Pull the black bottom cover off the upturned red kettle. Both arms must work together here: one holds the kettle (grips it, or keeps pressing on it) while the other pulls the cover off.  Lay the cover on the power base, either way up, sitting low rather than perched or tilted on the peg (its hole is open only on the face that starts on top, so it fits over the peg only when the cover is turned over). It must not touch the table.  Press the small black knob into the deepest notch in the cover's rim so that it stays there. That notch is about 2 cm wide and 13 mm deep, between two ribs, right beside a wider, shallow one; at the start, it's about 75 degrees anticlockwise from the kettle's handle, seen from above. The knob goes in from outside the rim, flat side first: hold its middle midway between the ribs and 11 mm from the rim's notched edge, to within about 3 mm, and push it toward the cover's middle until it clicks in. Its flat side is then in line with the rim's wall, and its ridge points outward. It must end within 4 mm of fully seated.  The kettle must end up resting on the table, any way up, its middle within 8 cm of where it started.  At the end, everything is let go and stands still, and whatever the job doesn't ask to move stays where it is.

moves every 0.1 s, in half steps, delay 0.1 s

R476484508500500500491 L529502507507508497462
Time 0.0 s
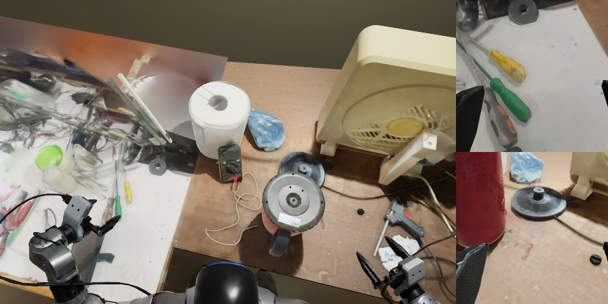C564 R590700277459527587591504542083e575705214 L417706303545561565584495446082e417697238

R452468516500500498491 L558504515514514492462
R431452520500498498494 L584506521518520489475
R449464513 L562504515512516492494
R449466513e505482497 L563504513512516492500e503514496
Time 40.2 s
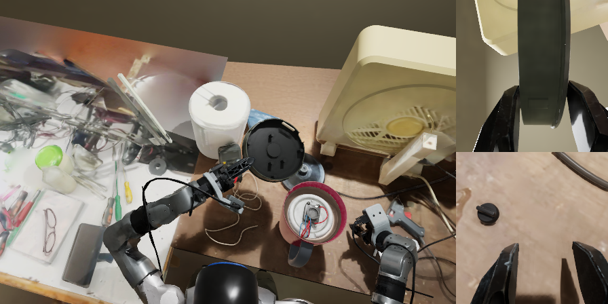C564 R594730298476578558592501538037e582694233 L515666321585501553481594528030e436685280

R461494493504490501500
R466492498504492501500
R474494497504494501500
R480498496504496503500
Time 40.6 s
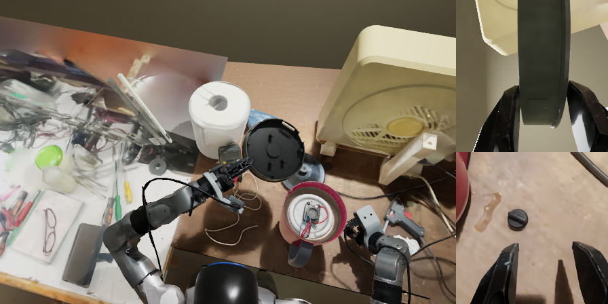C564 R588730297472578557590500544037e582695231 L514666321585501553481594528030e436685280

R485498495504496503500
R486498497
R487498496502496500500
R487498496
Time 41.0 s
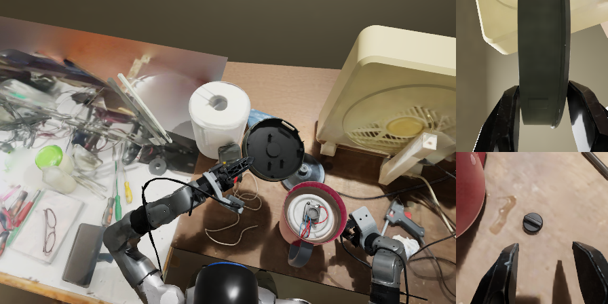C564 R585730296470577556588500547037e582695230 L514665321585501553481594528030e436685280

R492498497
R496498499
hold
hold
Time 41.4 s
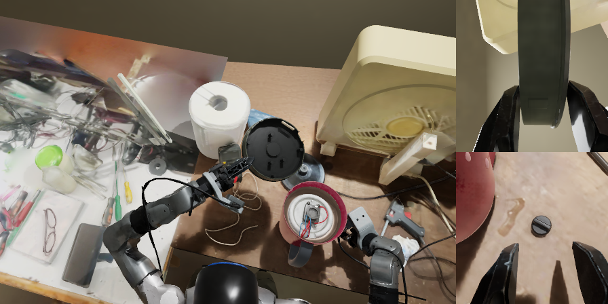C564 R583729296470577556588500548037e582695229 L514665321585501553481594528030e436685280

hold
hold
hold
hold
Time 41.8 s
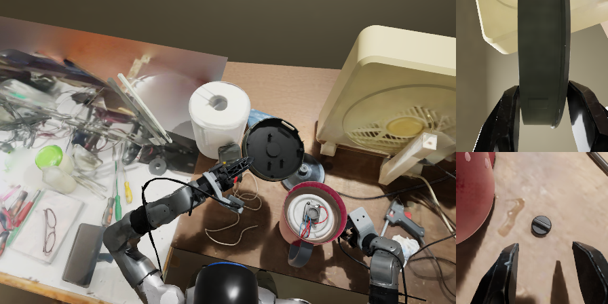C564 R583729296470577557588500547037e582695229 L514665321585501553481594528030e436685280

hold
hold
R494512511
R488520522
R483526525
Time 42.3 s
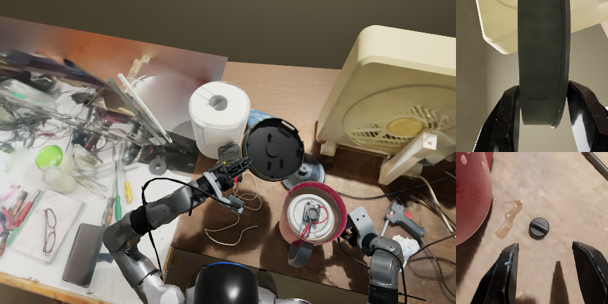C564 R583730298470576558588499547037e582696230 L514665321585501553481594528030e436685280

R487526518
R488520508
R493520503
R493518503
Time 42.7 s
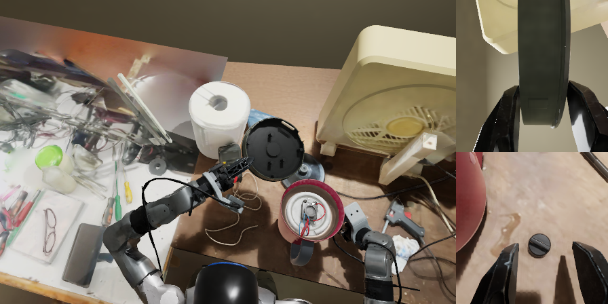C564 R581733301470577557589500546037e582698232 L514665321585501553481594528030e436685280

R493518505
R495518503
R497514504
R500514502
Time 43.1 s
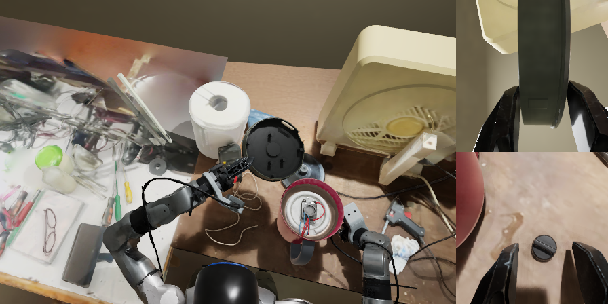C564 R580736301469576557589501546037e581699233 L514665321585501553481594528030e436685280

R500514502
R500510500
R502506500
hold
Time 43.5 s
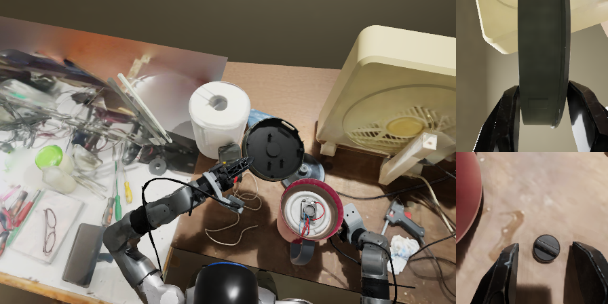C564 R580737301469576557588501547037e581700233 L514665321585501553481594528030e436685280

hold
hold
hold
hold
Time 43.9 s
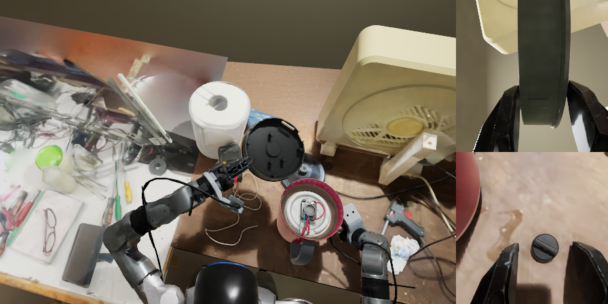C564 R580738301469576557588501547037e581700233 L514665321585501553481594528030e436685280

hold
R500500502498500500464
R500500502498500500464
R500500500498500500478
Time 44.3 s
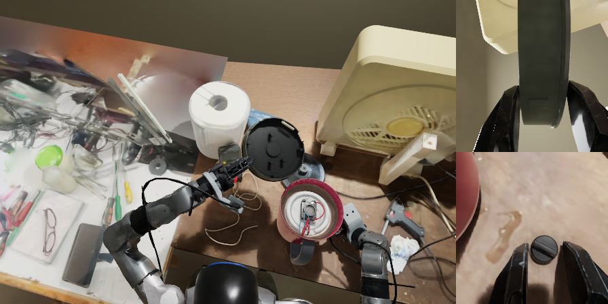C564 R580738302469576557588501547018e581700233 L514665321585501553481594528030e436685280

R500500498498500500483
R500500498498500500483
R500500498498500500483
hold
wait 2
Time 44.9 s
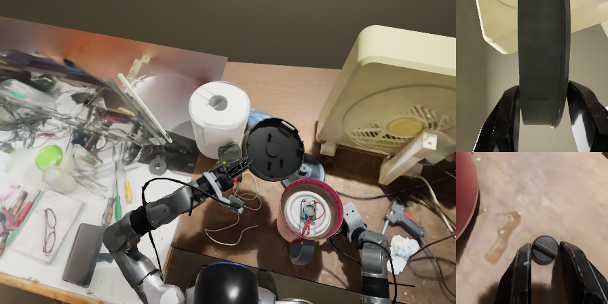C564 R581738302470577556588500547018e581699233 L514665321585501553481594528030e436686280

hold
R500492500 L505508493498512489490
R500486500 L511514486496524479490
R500476500 L514520480493532472490
R498470502 L516516477491534470490
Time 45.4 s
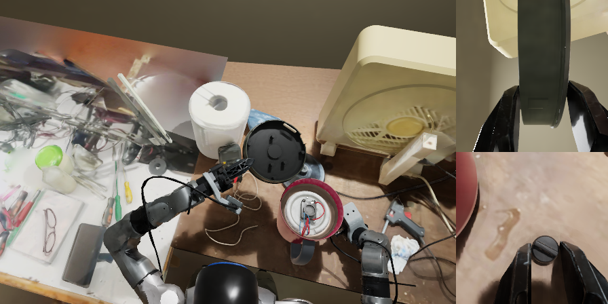C564 R581736301470578555588501547018e582698233 L515668320589493545493596528030e435689280

R498460498 L517514473492536468490
R501452492 L517514475492536468490
R508434489515508505490 L515516472492536468490
R512420488529516509490 L515516472492536468490
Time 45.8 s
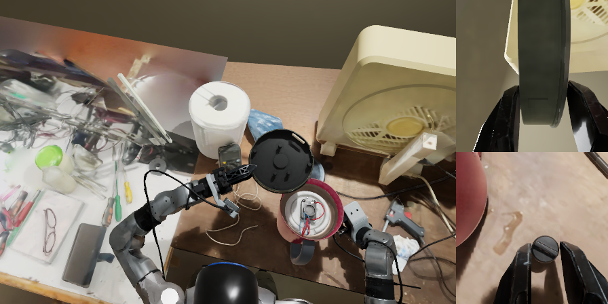C564 R582730299471577556589500545018e582696231 L518670316593478528516596523030e437696281

R514408488540522513490 L513518472491536470490
R516402489542522514490 L515520474491536470490
R517402487542522514490 L515524474491536470490
R517404485541522511490 L515524474491536470490
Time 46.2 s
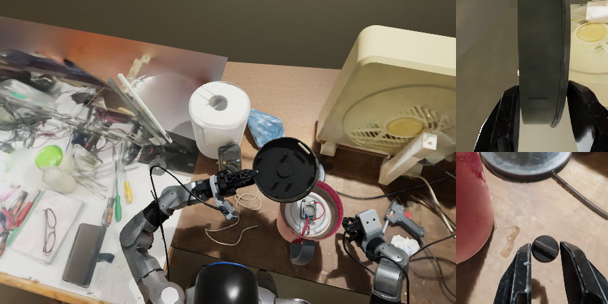C564 R585715297473560575594500533018e580699225 L519673314591460512538591513030e441702283

R510436490527516507490 L508518479493526480490
R504438489523512506490 L508516481493524482490
R500432488523510508490 L508516479493526480490
R500436488523510508490 L510516479493524482490
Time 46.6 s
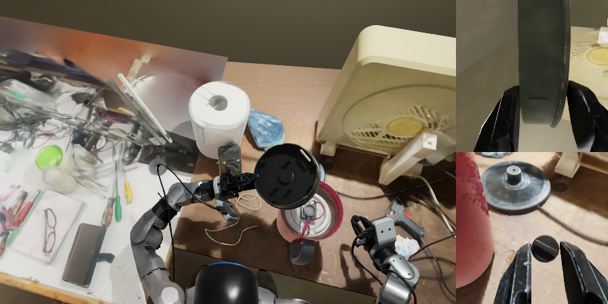C564 R586703295478546586597500525018e579701223 L521675311586449500551586505030e446706285

R494434491521502508490 L508518479493524482490
R488430490521496508490 L508516481493524480490
R486424489521494508490 L510516479491526480490
R479422490523492508490 L510518479493526480490
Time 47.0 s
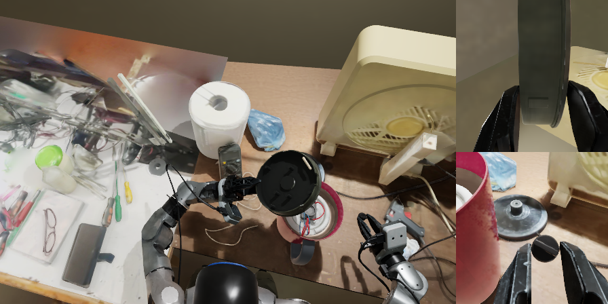C564 R584691294477533591597500525018e580701224 L522677309579439492561579495030e453709286

R475422491523492508490 L508514477494528479490
R475432491521492508490 L510514477495526481490
R469436492512486512490 L505506483496518489490
R463436493505476515490 L502500488499510496490
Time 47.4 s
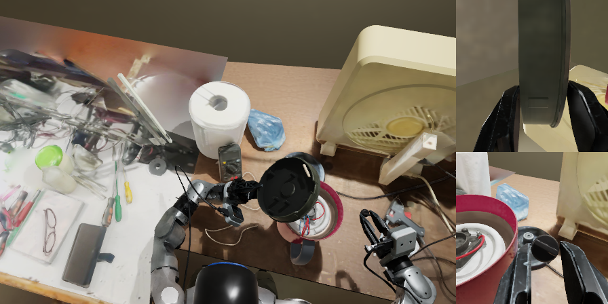C564 R580677292470519593595500531018e581698227 L523680307571431486567572485030e460710287

R470456497500480512490 L500494490500506498490
R466466496497474514490e502460500 L502494490
R456466496495468515490e502458500 L502494490
R442454497497460518490 L502494490
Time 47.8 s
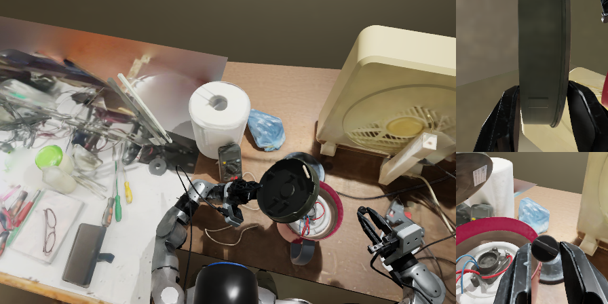C564 R573670292455519587589507545018e582691229 L523680307571431485567572485030e461710287

R440450497498458520490 L502494490
R445462498494460519490 L502494490
R454468498493466517490 L502494490
R464476497495474515490 L502494490
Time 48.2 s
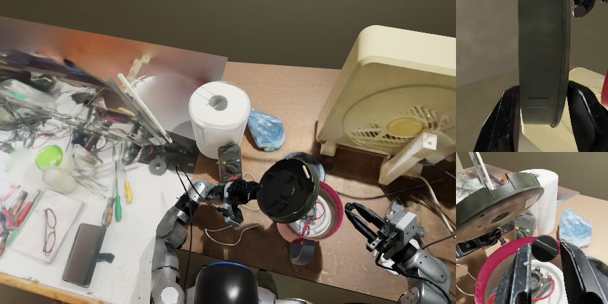C564 R563661292434514574575515564018e582683232 L523680307571431485567572485030e461710287

R478486500496484511490 L502494490
R484488501496486509490 L502494490
R484488501497486508490 L502494490
R484488501499486508490 L501496492
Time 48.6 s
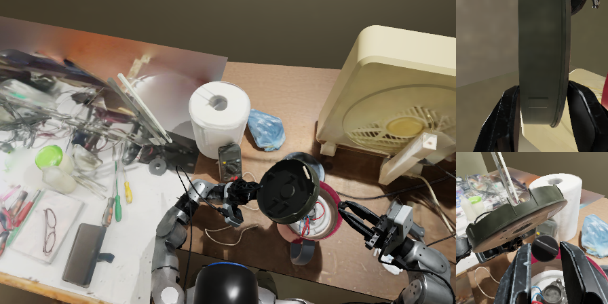C564 R558658291426512567568519571018e581680233 L523680307571431485567572485030e461710287

R488490500499488508490 L501496492
R488490500499490508490 L501496492
R488490500499492506490 L501496492
R488492500497490506490 L501496494
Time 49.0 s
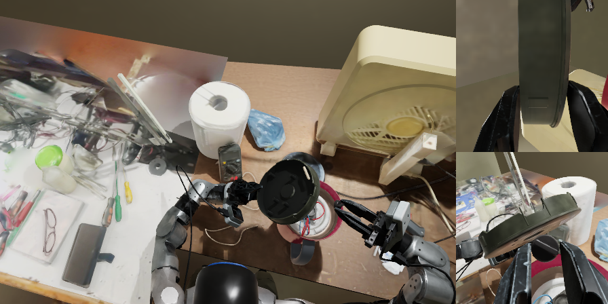C564 R556656291422510562562522575018e581677234 L523680307571431484567572485030e461710287

R489492502497492506490 L501496494
R496496501499494506490 L501498494
L501498496
L501498494
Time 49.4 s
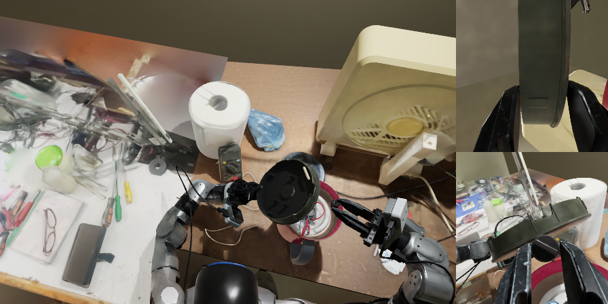C564 R554655291420510559559522578018e580676235 L523680306570431484568572484030e461710287

R504502503 L501498496
R504502503 L503498496
L501498496
L501498496
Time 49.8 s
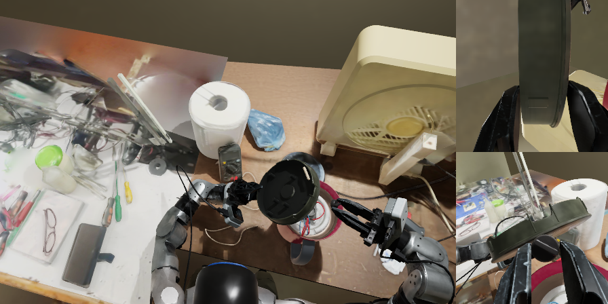C564 R554655291419509558559523578018e580676235 L523680306570431484568572484030e461710287

L503498496
L503498496
L503498496
L503498496
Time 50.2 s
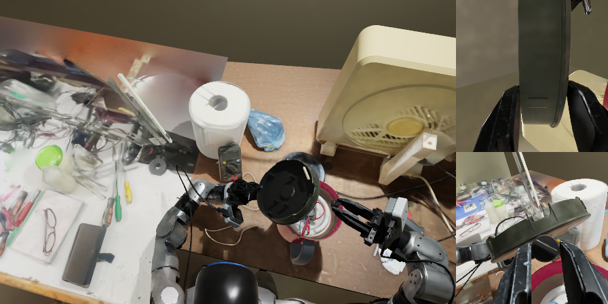C564 R554655291419509558559524577018e580676235 L523680306570430484568572484030e461710287

L503500496
L501500496
L501500496
L501500496
L501500496
L501500496
L501500496
L501500496
L503500496
L503500496
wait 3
R488496508
R479492516
R470490521
R470490519
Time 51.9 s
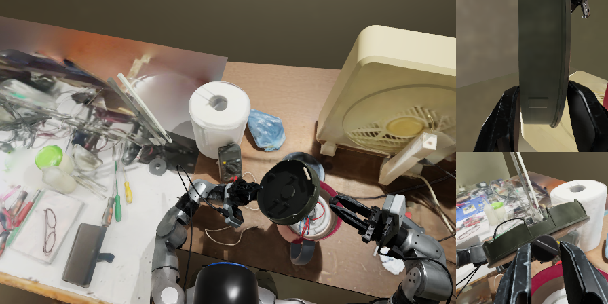C564 R552655294420509559559524577018e580675236 L523680306570430484568572484030e461710287

R475492516
R484494509
R486496508
R486496508
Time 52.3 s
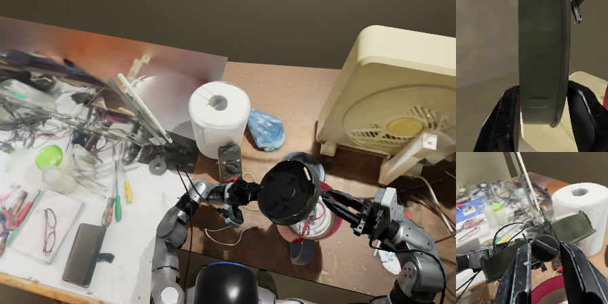C564 R549654296419508559559524577018e579673236 L523680306570430484568572484030e461710287

R484494509
R484494509
R484494509
R489496506
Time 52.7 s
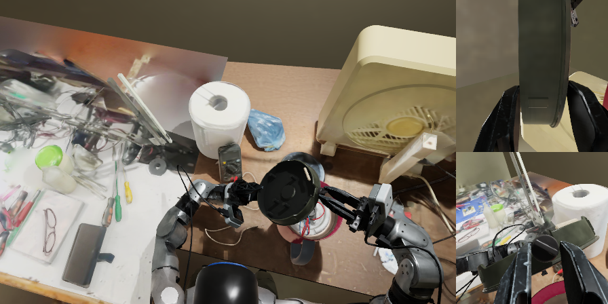C564 R547653298419509559559524577018e579672237 L523680306570430484568572484030e461710287

R491496502
R496498501
hold
hold
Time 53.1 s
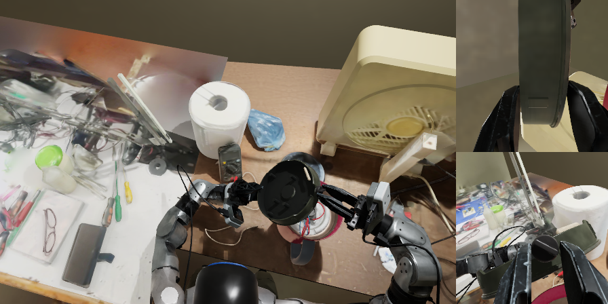C564 R547653298419508559559524577018e579672237 L523680306570430484568572484030e461710287

R496498499
R496498499
hold
hold
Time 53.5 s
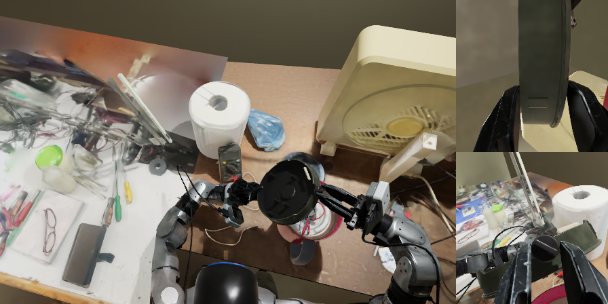C564 R546653298419509558559524577018e579672237 L523680306570430484568572484030e461710287

R496502499498498500490
R494506501496496501490
R491508502
R491510504
R491510502
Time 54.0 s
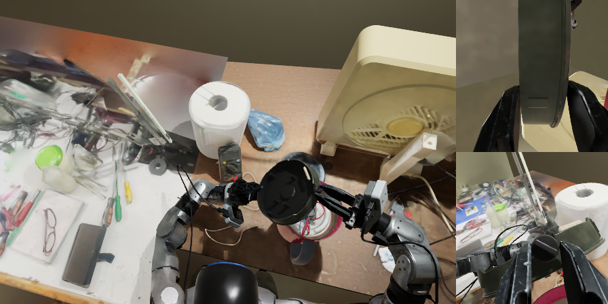C564 R545653298418508557557526578018e579672237 L523679306569430484568571484030e461710287

R491512502
R491512502
R491508502
R491510502
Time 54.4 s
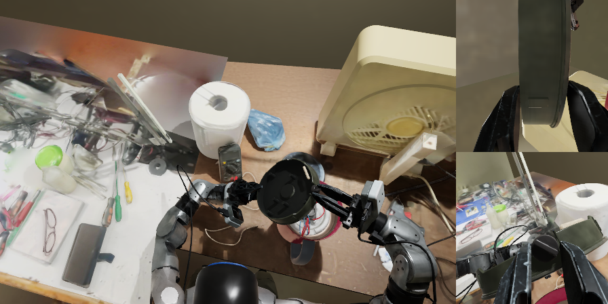C564 R545654299418508557557525578018e579672237 L523679306569430484568571484030e461710287

R489514502
R500500500500500500490
hold
L503502496
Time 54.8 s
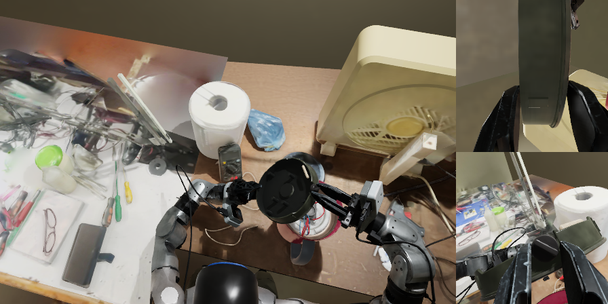C564 R544654299419507558557525578018e579673237 L523679307570430485568571484030e460710287

hold
hold
R500500500
R500498498
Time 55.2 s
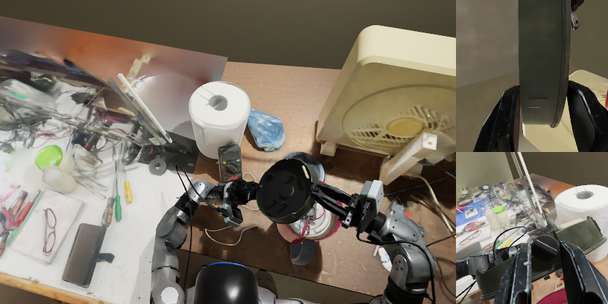C564 R544655299419507557557525578018e579673237 L523680307570430485568571484030e460710287

R502496498
R505494497
R504492499
R504492499
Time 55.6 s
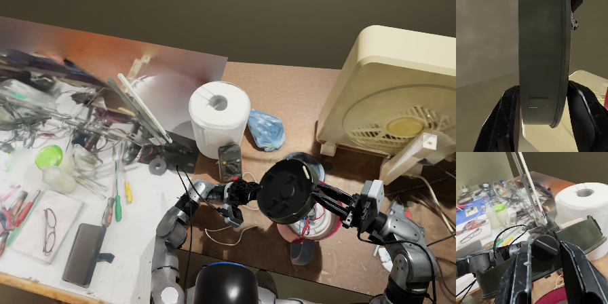C564 R545655299418509557557526578018e579672237 L523680306570430484568572484030e461710287

R504492499
R504492499
R504492499
R502492500
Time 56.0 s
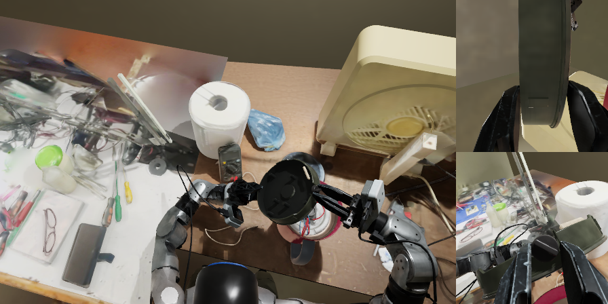C564 R545655299418510557557526578018e579672237 L523680306570430484568572484030e461710287

R502492500506502501490
R502492500506502501490
R502492498
R502492498
R502492498
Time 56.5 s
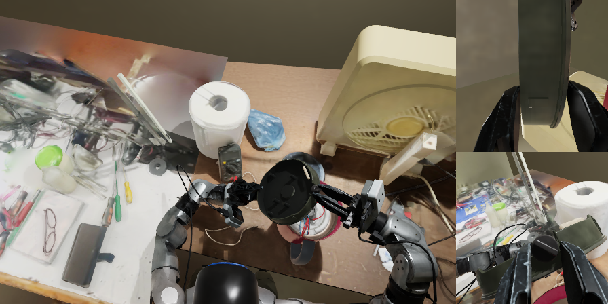C564 R545655299418509557557526578018e579672237 L523680306570430484568572484030e461710287

R502492498
R502492498
R502492498
R502492500
R502494500
R502494500
R502494500
R502494500
R502494500
R502494500
R502494500
R502496500
R500496500
R500496500
R500496500
R500496500
R500496500502500502514
R500496500502500502513
R500496500502500502510
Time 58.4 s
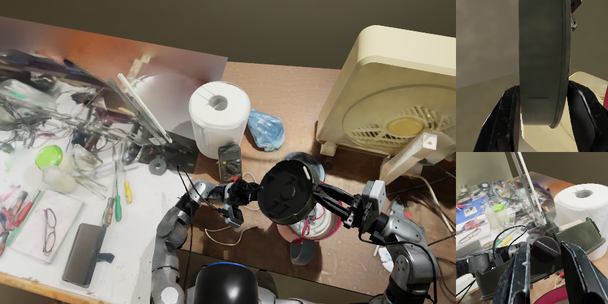C564 R545653299419508558558524578029e579672237 L524680305571432482566573483030e461710287

L495494505
L495494505
L495494503
R516488493 L495494503
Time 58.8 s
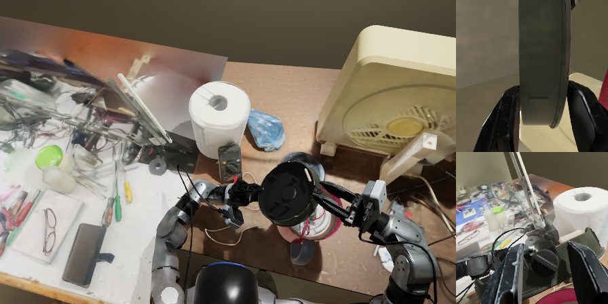C564 R545653299419507558558524578029e578671237 L524680305571431483567573483030e461710287

R531472487 L495494503
R547486496498510489500 L487498526496490509490
R556506506500518480500 L477502549496482522490
R559524513499524471500 L468502563495474528490
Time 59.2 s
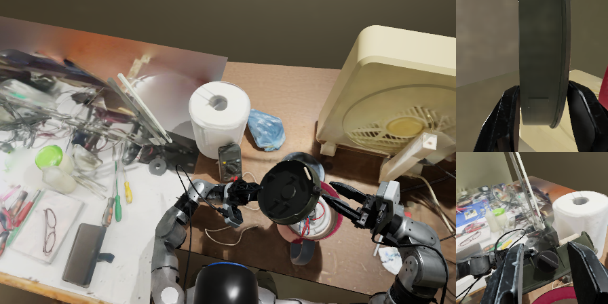C564 R551650298421509560561522576029e578670238 L522681309576436487563577486030e458709287

R558526515499526469500 L470500566495474530490
R558526517499526469500 L468498565495474530490
R560526517499526469500 L470496566497476530490
R560526515501528470500 L470500566497474530490
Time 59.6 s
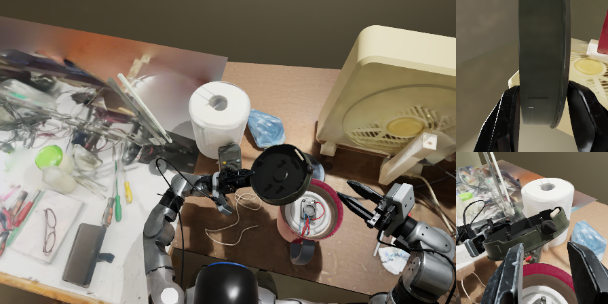C564 R561653300433520571574510567029e578670238 L517683319588453500547588493030e452704288

R560526515501528470500 L472504564495474530490
R561526513501526470500 L483510560495472530490
R558526515500526467500 L496514554495472530490
R559526513499526469500 L516524544497474528490
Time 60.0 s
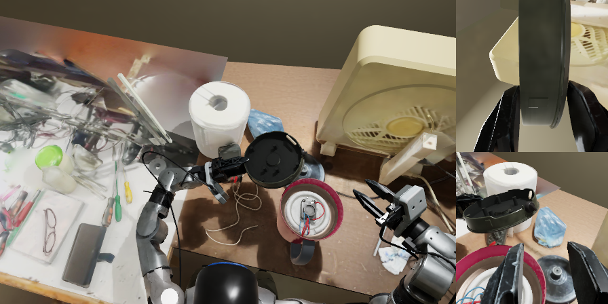C564 R572656302449528581584495554029e578671237 L515686329595472515529596496030e449700288

R559528513499526469500 L530530534497476528490
R539520509498518477500 L546536525499476526490
R521512506498510487500 L556540518500476524490
R506506503497504493500 L546530513501482518490e512516502
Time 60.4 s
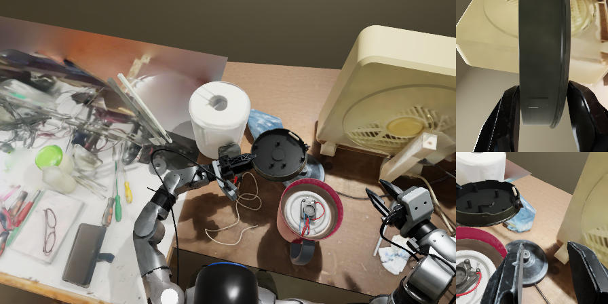C564 R579659303461532586588485545029e579672237 L522694333596489528512599496030e449700287

R502506502 L549536509501484518490e520522504
R502506502 L551534509501482516490
R502506502 L551526509503482515490
R502506502 L533516508502486509490
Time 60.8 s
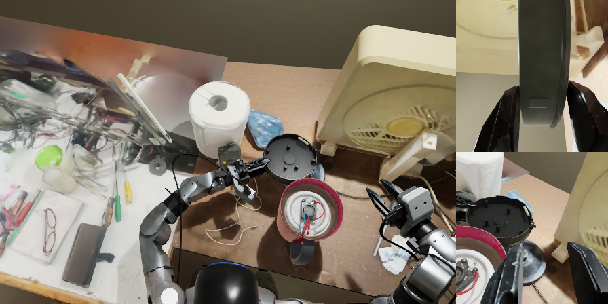C564 R579659303461532586588484545029e579672237 L532702333594501535501600495030e453703288

R502506502 L527518507502488509490
R502506502 L525514507502490509490
R502506502 L526516505502490509490
R502506502 L522512504503492507490
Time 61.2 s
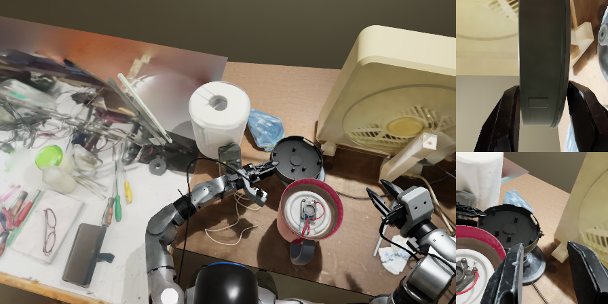C564 R579659303462533586588484545029e579672237 L537707333591507540495600494030e456704289

R500504502 L517502505503494505490
L515502505503494505490
L511498506504494503490
L511496508504494503490
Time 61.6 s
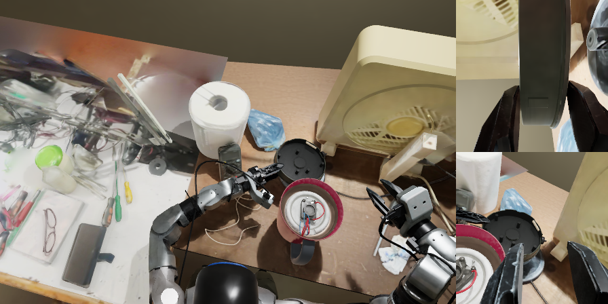C564 R579659303462533586588484545029e579672237 L540710333590511543492599493030e459705289

L511494504504496503490
L513496504504496503490
L507492507506496501490
L503490507506498499490
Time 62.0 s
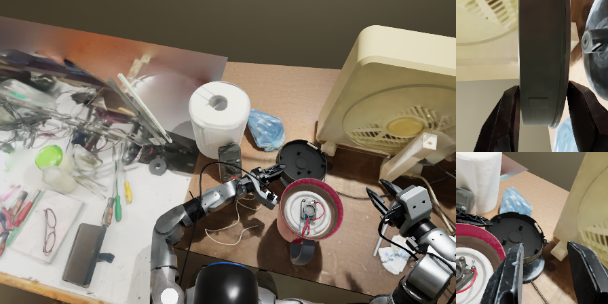C564 R579659303462534586588484545029e579672237 L542711333589513543489599492030e460705289

L499486508
L499484506
L499484504
L501482504
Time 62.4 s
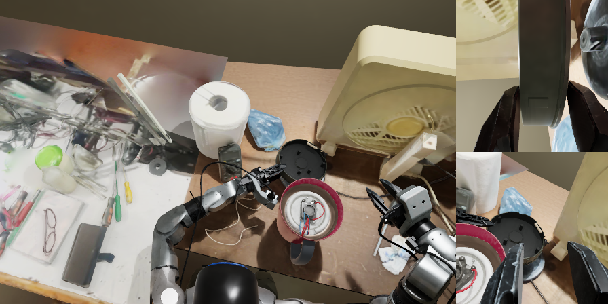C564 R579659303462534586588484545029e579672237 L542711334589513544489599493030e461705289

L501484504
L501484504
L499484504
L499484504
L499484504
L499484504
L499484504
L499484504
L499488504
L500490502
